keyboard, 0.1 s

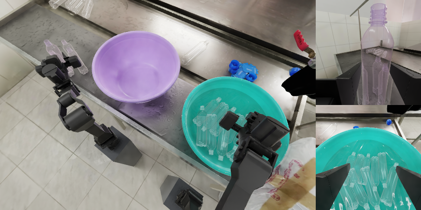R 343 550 168, 45 64 63, 81 0 -58, 86. L -497 592 531, -41 -1 91, 91 4 41, 48. Camera 840, 1 91 41, 100 -1 0

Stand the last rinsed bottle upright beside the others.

L> a3 f19 w5 l1 x5
